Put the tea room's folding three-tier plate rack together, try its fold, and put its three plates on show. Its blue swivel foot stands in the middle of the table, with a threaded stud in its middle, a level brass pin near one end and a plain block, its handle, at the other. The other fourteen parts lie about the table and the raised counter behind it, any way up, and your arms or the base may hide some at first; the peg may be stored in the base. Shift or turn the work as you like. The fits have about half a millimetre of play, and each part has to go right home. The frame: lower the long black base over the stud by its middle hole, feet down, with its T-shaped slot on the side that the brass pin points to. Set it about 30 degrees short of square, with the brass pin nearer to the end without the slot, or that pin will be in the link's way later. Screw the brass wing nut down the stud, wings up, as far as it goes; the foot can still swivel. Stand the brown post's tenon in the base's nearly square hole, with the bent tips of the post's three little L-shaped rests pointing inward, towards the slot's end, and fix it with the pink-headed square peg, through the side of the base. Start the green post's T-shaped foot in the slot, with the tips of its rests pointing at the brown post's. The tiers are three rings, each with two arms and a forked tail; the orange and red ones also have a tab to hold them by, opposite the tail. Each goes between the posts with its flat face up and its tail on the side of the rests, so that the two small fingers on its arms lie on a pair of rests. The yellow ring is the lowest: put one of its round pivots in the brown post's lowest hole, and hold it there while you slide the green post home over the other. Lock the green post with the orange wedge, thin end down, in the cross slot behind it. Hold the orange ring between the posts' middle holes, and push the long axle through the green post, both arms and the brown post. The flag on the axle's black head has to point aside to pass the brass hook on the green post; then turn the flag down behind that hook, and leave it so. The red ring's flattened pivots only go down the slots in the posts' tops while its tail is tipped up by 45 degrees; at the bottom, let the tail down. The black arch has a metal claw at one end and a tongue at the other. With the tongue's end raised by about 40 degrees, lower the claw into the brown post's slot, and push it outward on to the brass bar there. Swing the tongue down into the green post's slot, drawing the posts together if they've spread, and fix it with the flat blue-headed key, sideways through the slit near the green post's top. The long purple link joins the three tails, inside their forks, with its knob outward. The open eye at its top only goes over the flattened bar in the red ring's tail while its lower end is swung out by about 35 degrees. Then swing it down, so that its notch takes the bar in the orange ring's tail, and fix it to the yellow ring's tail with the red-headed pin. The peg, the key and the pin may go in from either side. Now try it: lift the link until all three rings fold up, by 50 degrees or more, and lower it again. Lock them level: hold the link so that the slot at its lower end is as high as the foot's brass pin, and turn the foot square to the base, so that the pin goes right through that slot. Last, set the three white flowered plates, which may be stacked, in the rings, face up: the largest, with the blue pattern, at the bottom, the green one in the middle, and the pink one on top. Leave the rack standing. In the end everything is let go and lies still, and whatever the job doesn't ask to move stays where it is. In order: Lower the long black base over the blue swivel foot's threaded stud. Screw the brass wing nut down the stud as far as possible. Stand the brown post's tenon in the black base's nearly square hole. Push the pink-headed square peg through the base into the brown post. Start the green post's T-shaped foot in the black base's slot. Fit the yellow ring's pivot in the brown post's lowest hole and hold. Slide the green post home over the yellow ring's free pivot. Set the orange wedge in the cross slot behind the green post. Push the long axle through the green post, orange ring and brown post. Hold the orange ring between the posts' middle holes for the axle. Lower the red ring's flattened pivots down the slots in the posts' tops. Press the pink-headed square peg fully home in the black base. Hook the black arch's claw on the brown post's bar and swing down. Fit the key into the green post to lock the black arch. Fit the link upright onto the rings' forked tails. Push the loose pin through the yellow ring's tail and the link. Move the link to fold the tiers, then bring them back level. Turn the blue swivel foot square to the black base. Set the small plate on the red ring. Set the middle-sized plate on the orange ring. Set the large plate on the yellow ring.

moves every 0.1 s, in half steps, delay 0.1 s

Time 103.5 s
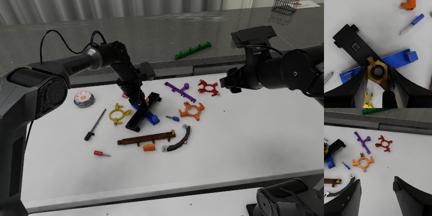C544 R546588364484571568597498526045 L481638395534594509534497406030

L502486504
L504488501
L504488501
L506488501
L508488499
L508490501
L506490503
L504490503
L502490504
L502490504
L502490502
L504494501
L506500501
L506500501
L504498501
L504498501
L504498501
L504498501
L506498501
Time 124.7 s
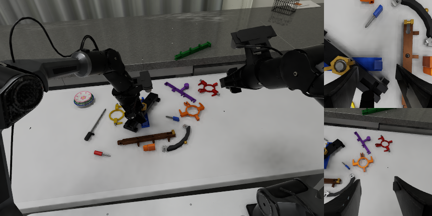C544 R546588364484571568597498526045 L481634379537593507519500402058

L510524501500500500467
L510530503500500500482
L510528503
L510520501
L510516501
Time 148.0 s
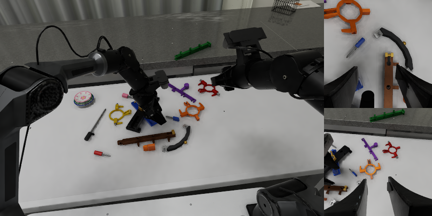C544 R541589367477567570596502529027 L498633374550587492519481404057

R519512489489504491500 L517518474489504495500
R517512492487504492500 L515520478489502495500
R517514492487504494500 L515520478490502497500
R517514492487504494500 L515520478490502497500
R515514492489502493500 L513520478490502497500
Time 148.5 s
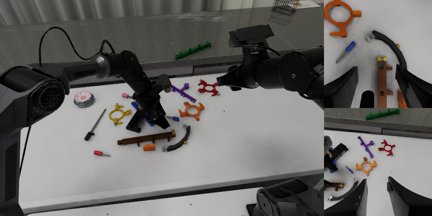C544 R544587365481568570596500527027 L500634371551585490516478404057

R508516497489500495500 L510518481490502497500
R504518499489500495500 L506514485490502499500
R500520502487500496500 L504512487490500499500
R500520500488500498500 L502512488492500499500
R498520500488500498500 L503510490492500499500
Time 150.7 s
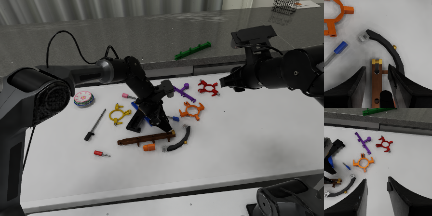C544 R546588364483571568596498526027 L503638368552584485516472405033

L516524498
L512520498
L512518498
L510520499
L510520499
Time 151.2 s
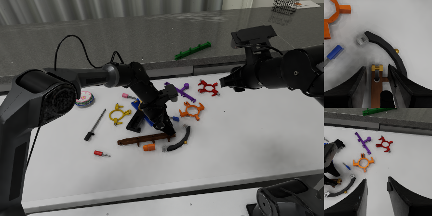C544 R546588364483571568596498526027 L505642368553584485516472405033

L508518499
L504512498
L502508500
L502506500
L502504500
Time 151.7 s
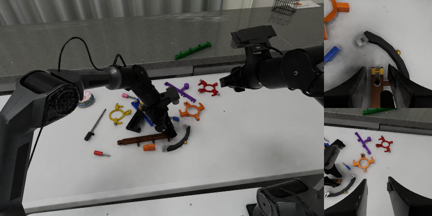C544 R546588364483571568596498526027 L506644368553584485516472405033

L500504500
hold
hold
hold
hold
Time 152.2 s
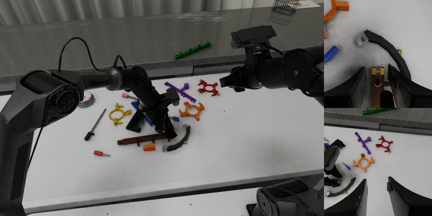C544 R546588364483571568596498526027 L506645368552584485516473405033

L500498500500500500467
L500498500500500500467
L500498500500500500483
L500498500500500500483
L500498500500500500482
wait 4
L502476500
L502452498
L497426492502504500490
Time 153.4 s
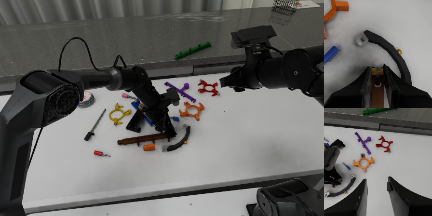C544 R546588364483571568596498526027 L507644368552584485516473405018

L493408489506508501490
L493418489508510501490
L486424482516514502490
L479426475522518501490
L477438475522518501490
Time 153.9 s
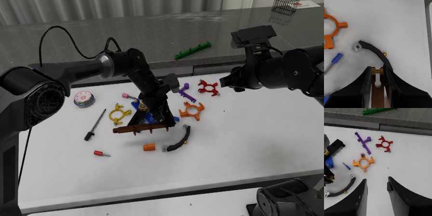C544 R546588364483571568596498526027 L505628366552585488511480403018

L472440471527522503490
L468442468531524504490
L473456475525518505490
L469454476529520504490
L464454472531522504490
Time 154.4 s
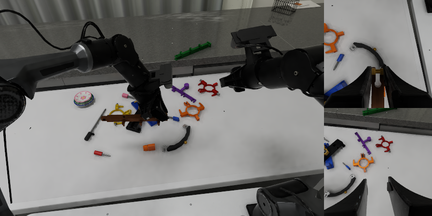C544 R546588364483571568596498526027 L500614358550586495497497400018

L471466480527518503490
L469464480529520504490
L465464476535522506490
L472478487527516505490
L477476491531518504490
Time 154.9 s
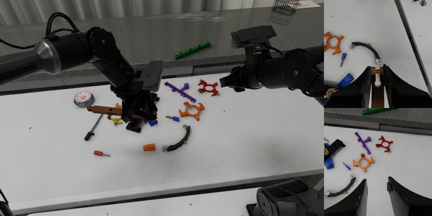C544 R546588364483571568596498526027 L493604350549587503482514403018

L476476489535522506490
L478470485541528507490
L482466488543528506490
R474484499501492508500 L490472497541524505490
R448466501500484514500 L497480506537522505490
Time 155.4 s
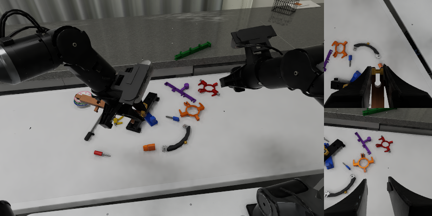C544 R546588364483571568596498526027 L487595342549587513464533413018

R430452501501480520500 L502484512533520504490
R443464497500484516500 L507492519525512503490
R443464493500482516500 L511490521527512503490
R436458490500480518500 L512488519529514504490
R426448489501476522500 L514482516533518504490
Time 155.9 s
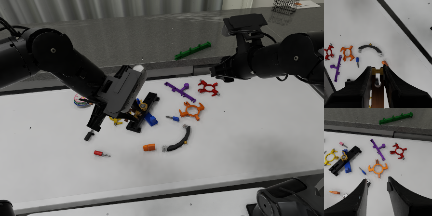C544 R534580364467568566592509538027 L485590337549585519452545425018

R422444486501474522500 L516478518535520504490
R421442482501474522500 L520476518536520501490
R421442480499474522500 L523474519536520501490
R424442476499474524500 L527472519536520501490
R424440472499472524500 L531470520536520501490
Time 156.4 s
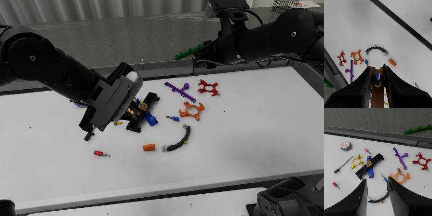C544 R520571363450563560584519551027 L485585333551582524442554440018

R425436467501472524500 L535466522538520499490
R425436463501472524500 L539460521540520497490
R426436461499472524500 L541454521540520497490
R428436459499472524500 L543452521540520495490
R428434455499472524500 L547448518540520495490
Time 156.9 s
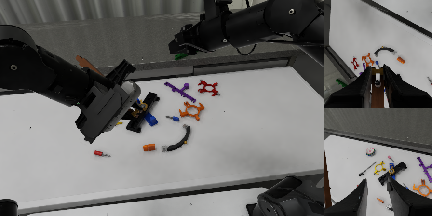C544 R505559359431553549569530565027 L487579329555578530432562461018

R429434451499472524500 L551444518541520493490
R435436452499472524500 L553444517539518493490
R453448462499480520500 L547454522533514492490
R459454467498482518500 L547456522531512492490
R462460469498484516500 L547458522529512492490
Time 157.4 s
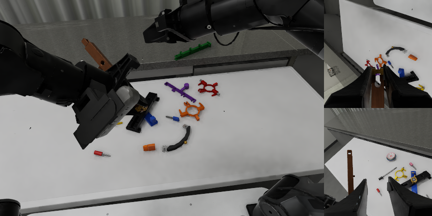C544 R494551353420546538556537574027 L490573326559574532429567477018

R462462471500486516500 L547456522529510490490
R466464472500488514500 L547460522529510490490
R473464475500490514500 L546462524527508490490
R479464477498492514500 L544464525525506491490
R481466476498492514500 L544464525525506491490
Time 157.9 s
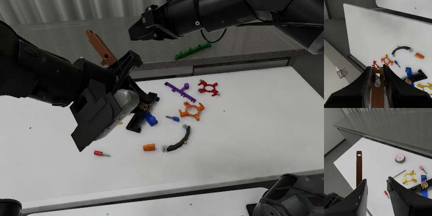C544 R487548351416543532550538578027 L492569324562571534429569486018

R481466476498492514500 L544466525523506491490
R483466476498492514500 L544464525523506491490
R485466478498492514500 L544466525523506491490
R489468479500494514500 L542470527523504491490
R493472481500496512500 L540474529521502491490
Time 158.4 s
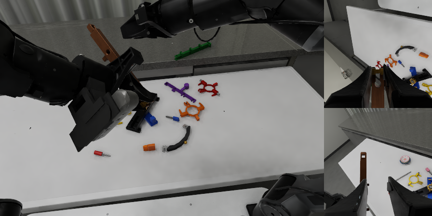C544 R485547350414541530547540579027 L493567323564569534429570490018

R496474482499496510500 L540474529519502491490
R498476482499496510500 L538476529519502491490
R500476484499496510500 L538476529519502491490
R500476484499496510500 L536480526515502492490
R500478486501498508500 L526486517511500494490
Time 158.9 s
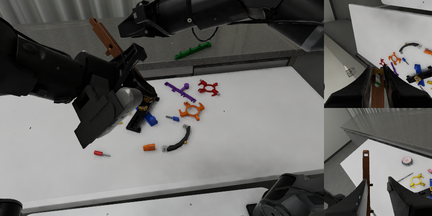C544 R484546349413539528545542579027 L496566326565566537430572495018

R502482488 L515490510505500495490
R503486492 L507494505
R503490494 L502496502
R504494498
hold
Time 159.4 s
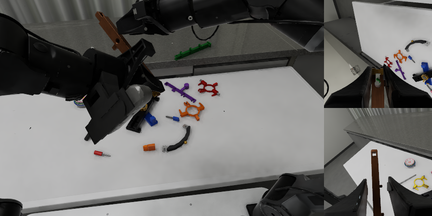C544 R484544348412537528543542580027 L498564327566564539432573497018

hold
hold
hold
R486506504
R477512507
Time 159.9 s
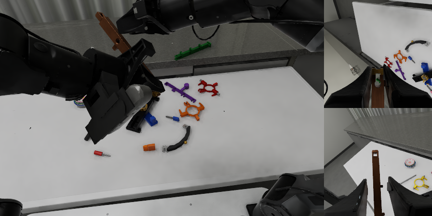C544 R484543348411537528543542580027 L498565327567564539432573497018

R471514510
R472522514498502496500
R474524516497502494500
R478522515497502494500
R478520515
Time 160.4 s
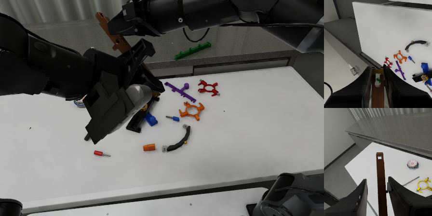C544 R479544348411536528543543579027 L498565327567564538432573497018

R479518513
R479518513
R483516512
R489514511
R493512509
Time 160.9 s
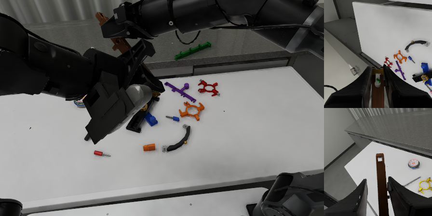C544 R476546349411537528543544579027 L498565327567564538432573497018

R495510509
R495510509
R495510509
R497508506
R499504504
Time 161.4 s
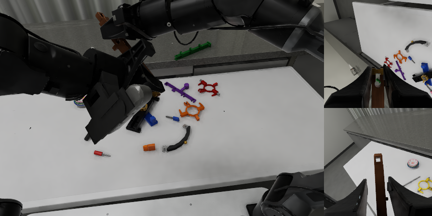C544 R476547350412538528544543579027 L498565327567564538432573497018

hold
hold
hold
R500500500500500500473
R500500500500500500473
R500500500500500500488
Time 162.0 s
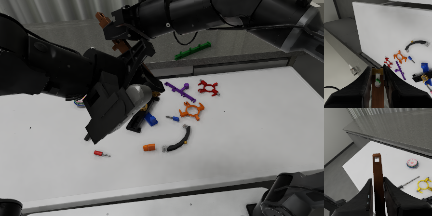C544 R476547350412538528544543579012 L498565327567564538432573497018

R500500500500500500489
R500500500500500500489
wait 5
L500500500500500500514
L500500500500500500512
L500500500500500500509
hold
R502496498
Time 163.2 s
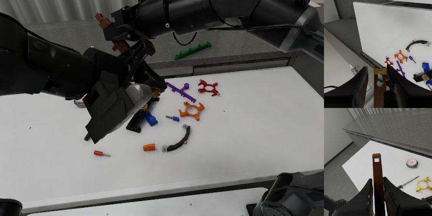C544 R475548350412538528544543579012 L498564327567563539432573497029

R502496498
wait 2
L489492493
L480482486
L458482487499496504500
L442488487497494506500
L438520502491490511500
L441550514488488514500
L447576523484486516500
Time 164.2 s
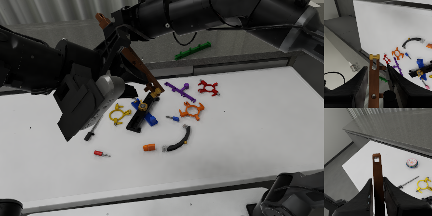C544 R475548350412538528544543579012 L490561326566564540432573494029

R497492521492506501490 L450590519482486516500
R493486541484512502490 L452588516482486514500
R489484556476516503490 L454586516481486512500
R492498549480514501490 L469562510485490508500
R493504551480514501490 L469562506485490506500
